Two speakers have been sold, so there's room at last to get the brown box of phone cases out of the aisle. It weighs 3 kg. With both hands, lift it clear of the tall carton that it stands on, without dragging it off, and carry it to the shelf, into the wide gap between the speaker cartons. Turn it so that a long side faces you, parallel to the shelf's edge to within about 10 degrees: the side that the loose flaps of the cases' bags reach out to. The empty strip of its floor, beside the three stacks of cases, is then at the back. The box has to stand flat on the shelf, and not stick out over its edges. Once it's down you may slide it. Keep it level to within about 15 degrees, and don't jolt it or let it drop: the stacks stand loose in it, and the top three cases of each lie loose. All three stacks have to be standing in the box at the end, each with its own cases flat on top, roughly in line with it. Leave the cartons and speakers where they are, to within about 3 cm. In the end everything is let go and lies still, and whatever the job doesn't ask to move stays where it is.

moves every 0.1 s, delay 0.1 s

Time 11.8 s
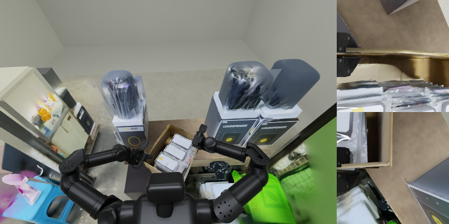C549 R557768386514596524586500450007e612688319 L459775374523590536586499449006e375683313

R515502500500510500494 L512501537500510500495
R514503500500510500494 L512501536500510501495
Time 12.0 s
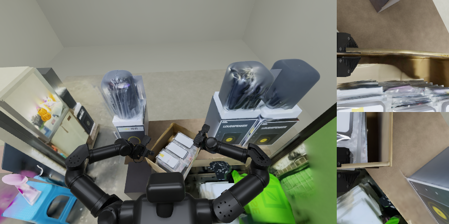C549 R560767386516596523582500443007e612688318 L462776382526590534582499442006e380681319

R513505500500510501494 L512502536499509501495e530492524
R512506501500510501494e499496501 L512504536499509501495
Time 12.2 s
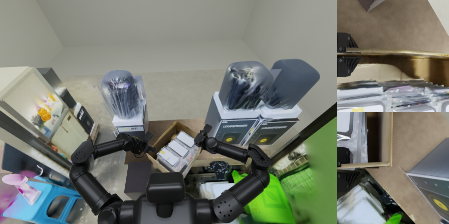C549 R563768386517596522578500437007e613688317 L465776390528590532577499436006e386679324

R509511501499509500494e497496504 L510509534499509501495
R508512503500508500494 L509513534500508500494
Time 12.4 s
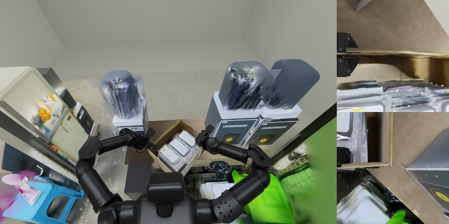C549 R565769386518596520573500431007e613688318 L468777397530591530572499430006e392679330

R506516503500508500494 L508516531500507500495
R505520502500508500494 L508519528499506501495
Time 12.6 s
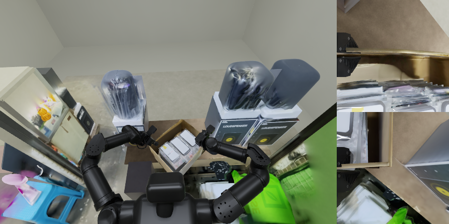C549 R567771387519596519570500428007e612687318 L470778403532590529568499427006e397679333

R504522501500507500494 L506521524499506501495
R503522501500505500494 L505521522499505501495
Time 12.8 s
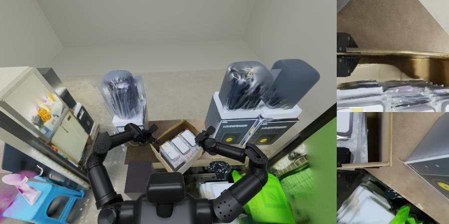C549 R568774388520596518565501424007e611689320 L472782409533590527564499423006e403682336

R502521502500504500494 L502520518499503501494
R502520502500503499494 L501519515499503500495
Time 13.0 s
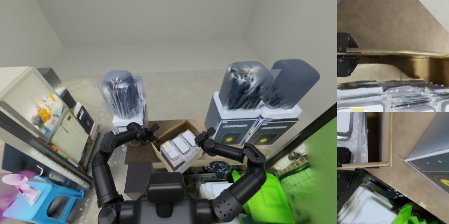C549 R569779388521596517561501421007e610691321 L474787414535590525560499420006e409686339

R500517501 L499516510
R500515501500501500494 L498513506
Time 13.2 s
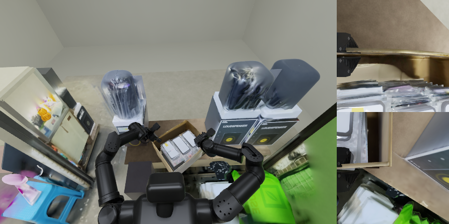C549 R569782388522596517559500419007e609692322 L475790417535590524558499418006e413688341

R501512500 L497510503
R500510500 L496507502
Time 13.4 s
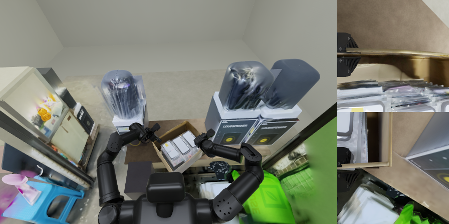C549 R569784389522596516559500419007e608692323 L476792418536590524558499418006e414690341

R499508500 L495506501
R499507500 L495505501
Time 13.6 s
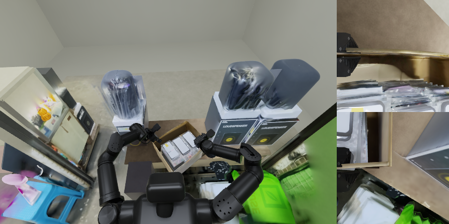C549 R569786389522596516558500419007e608693323 L476794418536590524557499418006e415691342

R500507499 L496504501
R500506500 L496503502
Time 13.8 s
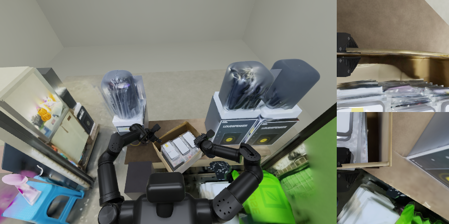C549 R569787389522596516558500419007e608693323 L476795418536590524558499418006e415692342

R500504500 L496501502
R500503500 L496500502
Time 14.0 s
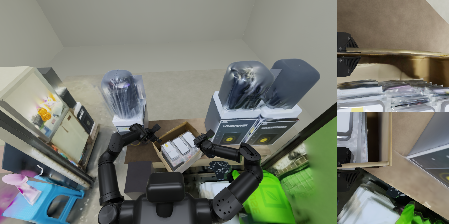C549 R569787389522596516558500419007e608694323 L476796418536590524557499418006e415692342

R500503500 L496500501
R500503500 L496500501
R500503500 L496500501
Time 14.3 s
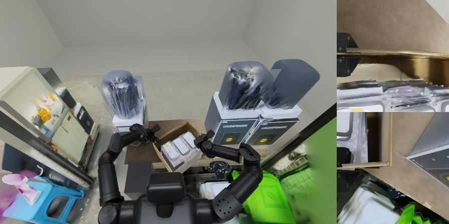C549 R569787389522596516558500419007e608694323 L476796418536590524557499418006e415692342

L496500501
L496500501
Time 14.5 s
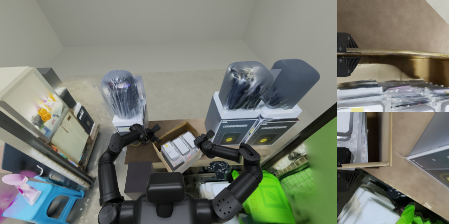C549 R569788389522596516558501419007e608694323 L476796418535590524558499418006e415692342

L497500501
L497500501
R501503499 L497502501
R501505499 L498504500
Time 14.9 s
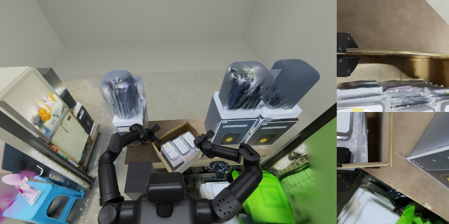C549 R569788389522596517558501419007e608694323 L475796418536590524558499418006e415692342

R501505499 L498504500
R502505500 L498504501
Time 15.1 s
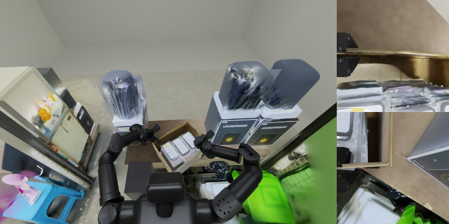C549 R568789389522596516559501419007e607694323 L475797418535591523558498418007e415693342

R502505500 L498504502
R502505500 L498504501
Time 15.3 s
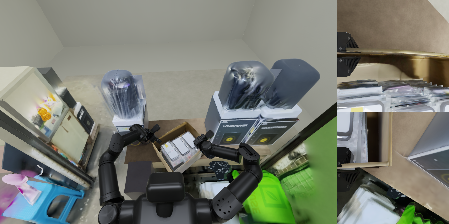C549 R568789389522596517559501419007e607694324 L475797418535591523558498418007e416693342

R501505499 L498505501
R501506499 L498505501
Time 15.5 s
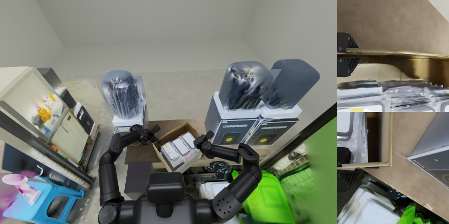C549 R569790389522596517559501419007e607695324 L475798418536590523558498418007e416694342

R500500500 L500500500
R500500500 L500500500500500500494
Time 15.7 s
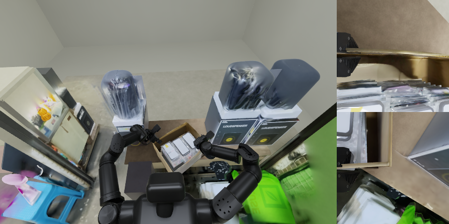C549 R569791389522596516558501419007e607695324 L476798418536590524558498418007e416694342

hold
hold
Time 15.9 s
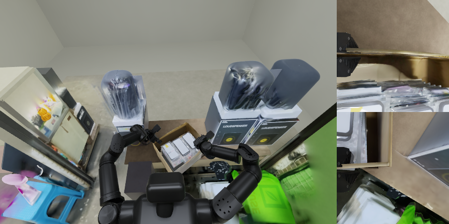C549 R569791389522596516558500419007e607695324 L476798418536590524558498418007e416694342

R500502500 L499502500
R500504500 L499503500
R500504500 L499502500500500500518
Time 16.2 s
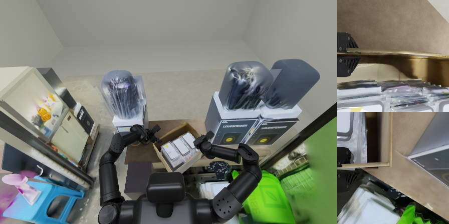C549 R569791389522596516558501419007e607695324 L476798418536590524558498418007e416694342

R500503500 L499502500500500500518
R500503499 L498497498500500501515
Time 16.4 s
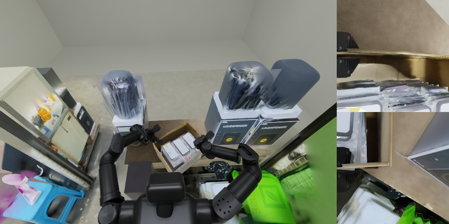C549 R569791389522596517558501419007e607695324 L476797419537590524558498418008e416694342

R500503499 L495495493498500502506
R500503500 L496479492498500502500
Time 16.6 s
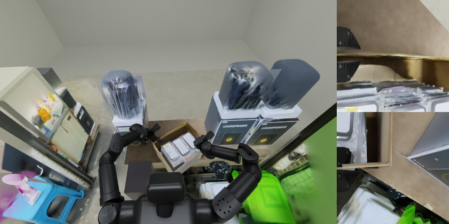C549 R569791389522596516558501419007e607695324 L477794420538589525558499419022e416693342

R500503500 L496468491
R500503499 L496462488499495502500
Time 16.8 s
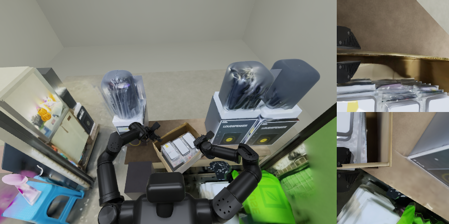C549 R569791389522596516558500419007e607695324 L477788420538589525558498419023e414688341

R500503499 L495463483500489502500
R499503500 L495476479500479502500
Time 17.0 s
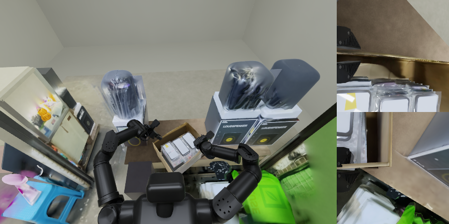C549 R569791389522596516558500419007e607695324 L476778419536589528564499423023e410683339

R500503500 L496488478500471501500
R500503499 L497498471500470501500e473516490
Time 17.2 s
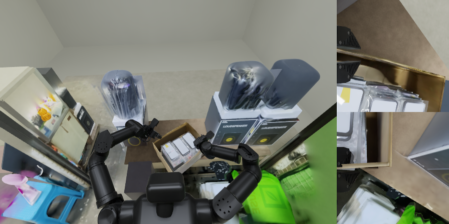C549 R569791389522596516558500419007e607695324 L475772417529588537578500438023e405680337

R499503499 L498501470500470501500e477521491
R499503500 L500505464499469500500
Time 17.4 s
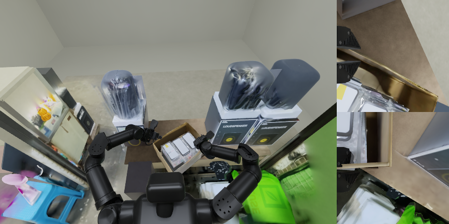C549 R569791389522596516558500419007e607695324 L474769414519587545591501460023e399683335

R500503500 L500507463500470500500
R500503499 L500511461500471500500
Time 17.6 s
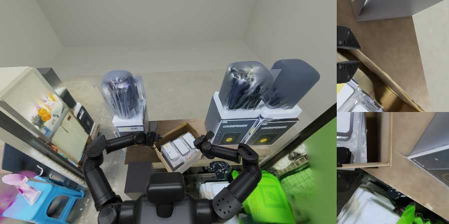C549 R569791389522596516558500419007e607695324 L473767410507586550599501485023e397687333

R499503499 L501513461499471500500
R499503500 L503515461499473500500
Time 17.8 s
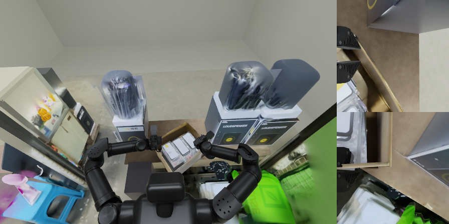C549 R569791389522596516558500419007e607695324 L472767404495585552600500510023e397691334

R500503500 L503516463499474501500
R500503499 L503517468499478501500e533506513
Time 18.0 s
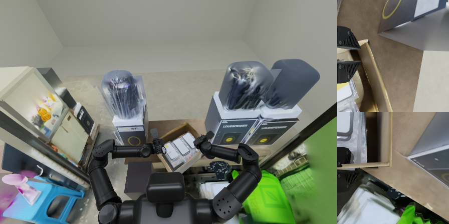C549 R569791389522596516558500419007e607695324 L472768398483585550595500532023e402695336

R499503499 L503516474499482500500e535494513
R499503500 L498511482500489502500
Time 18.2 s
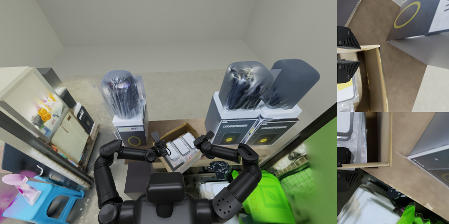C549 R569791389522596516558500419007e607695324 L473770393476585547588498548023e408697339

R500503500 L498509487499494503500
R500503499 L499508491499498502500e512493503
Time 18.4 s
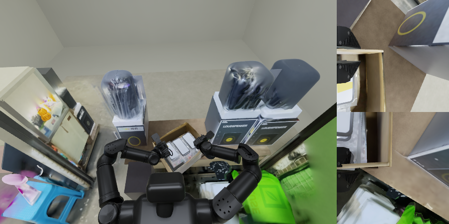C549 R569791389522596516558500419007e607695324 L473771392473585546584498554023e412696340

R499503499 L500506494
R499503500 L499506494498502502500
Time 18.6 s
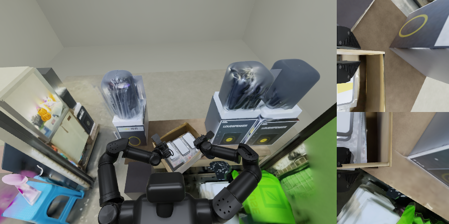C549 R569791389522596516558500419007e607695324 L473771391471585545582497557023e415694341

R500503500 L500507493498502502500
R500503499 L500506495
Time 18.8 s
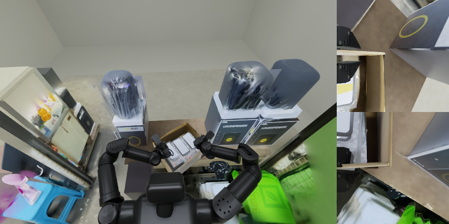C549 R569791389522596516558500419007e607695324 L473772391471585545582498557023e415693341

R499503499 L500506495
R499503500 L500505495
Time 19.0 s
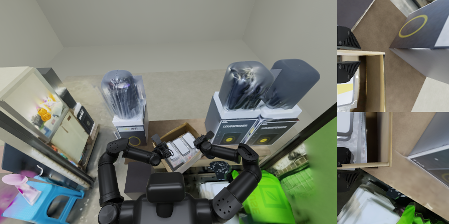C549 R569791389522596516558500419007e607695324 L473772391471585545582498557023e415693341

R500503500 L500503496
R500503499 L500502498
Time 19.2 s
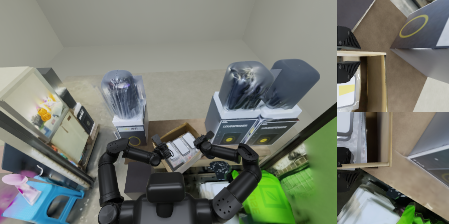C549 R569791389522596516558500419007e607695324 L473773390471585544583499556023e415694341

R499503499
R499503500
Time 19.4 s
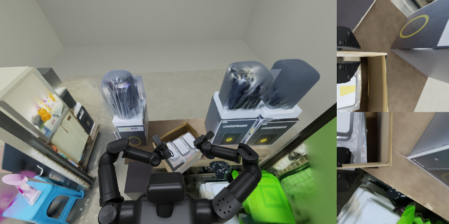C549 R569791389522596516558500419007e607695324 L473773389471585544583500556023e415694341

R500503500
R500503499
R499503499 L499505500
R499503500 L498510501
R500503500 L498519501e510498502
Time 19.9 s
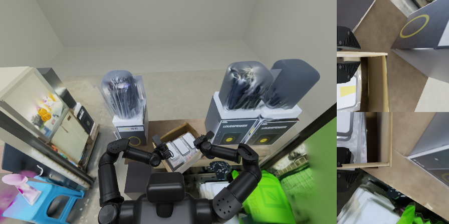C549 R569791389522596516558500419007e607695324 L473774389471585544583500556023e415694341

R500503499 L499525501501499500500e515498503
R499503499 L497525502
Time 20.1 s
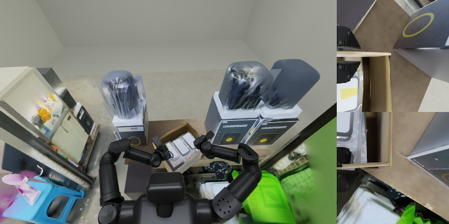C549 R569791389522596516558500419007e607695324 L473778389471585544583499556023e417694342

R499503500 L497528501
R500503500 L498526500
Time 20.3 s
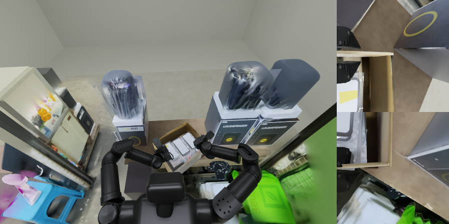C549 R569791389522596516558500419007e607695324 L472784390470584545583499556023e420696342

R500503499 L499523499e511506501
R499503499 L500516500e510501501
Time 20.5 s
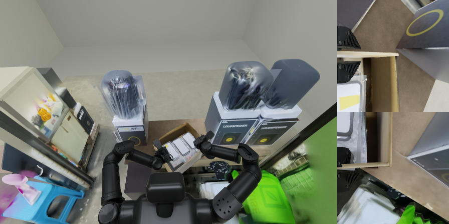C549 R569791389522596516558500419007e607695324 L472790390470584545583500556023e421699342

R499503500 L499509501
R500503500 L499503502500500500477
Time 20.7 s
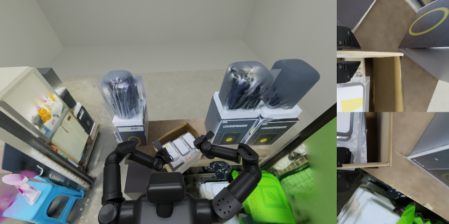C549 R569791389522596516558500419007e607695324 L472792389470584545583500556023e423699343

R500503499 L499501500500500500477
R499503499 L500499501500500500485
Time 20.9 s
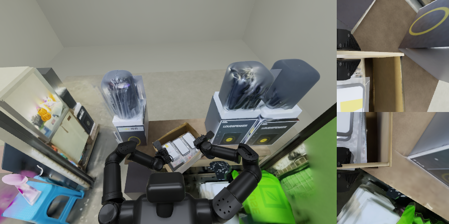C549 R569791389522596516558500419007e607695324 L472793389470584545583500555011e423700343

R499503499 L498497501500499500494e504496501
R499503499 L498497501500499500494
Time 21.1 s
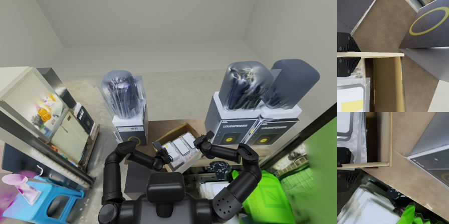C549 R569791389522596517558501419007e607695324 L472793389470584545583500555007e423699343

R499503499 L498497501501499500494
R499503499 L498497501
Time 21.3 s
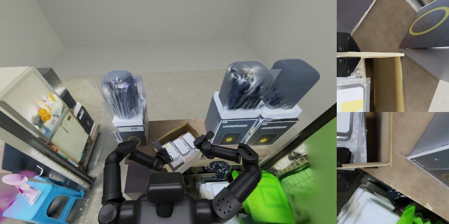C549 R569791389522596517558501419007e607695324 L472793389471585545583500555007e423699343

R499503499 L498497502
R499503499 L498497502
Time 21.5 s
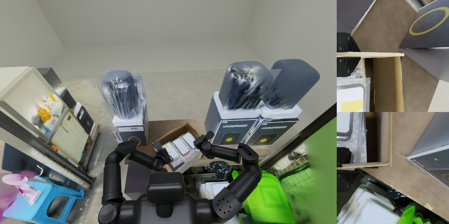C549 R569791389522596517558501419007e607695324 L472793389471584545583500555007e423699343

R499503499 L498497502
R499500499 L498497500
R500497500 L497496499
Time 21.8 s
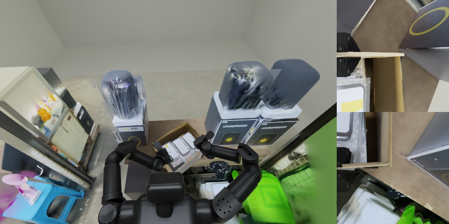C549 R569791389522596517558501419006e607695324 L472793389470584545583500555007e423699343

R500494500 L497493500
R500491500 L498490502
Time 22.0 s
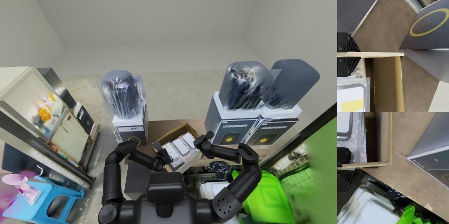C549 R569791389522596517559501419006e607695324 L472793388470585544583500555006e423698343

R501486500 L499486503
R502481502 L500483504
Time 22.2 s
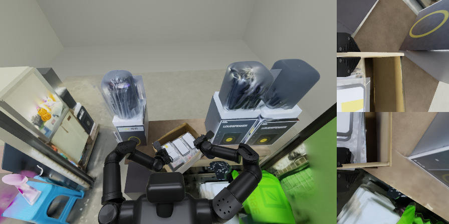C549 R569790388522596516559500419007e607695324 L471791387470585544583501556006e423697343

R502478504 L500481506e500481501
R501476506 L500479508e500479501
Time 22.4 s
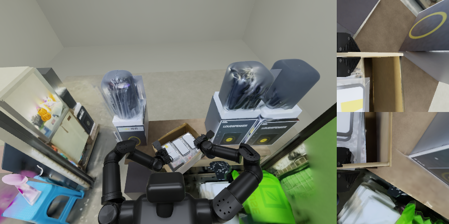C549 R569788387522596515559499419007e608694323 L471789387470585543583502556006e423695343

R501478507502502500494 L500480512503501499495
R500481507502503500494 L499483514
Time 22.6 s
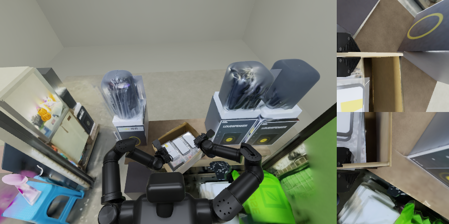C549 R569784387522596515559499419007e608692323 L471786387470585543583502555006e423691343

R499484507502505500494 L498486521502503499495
R498486508502507500494 L498488528502505499495
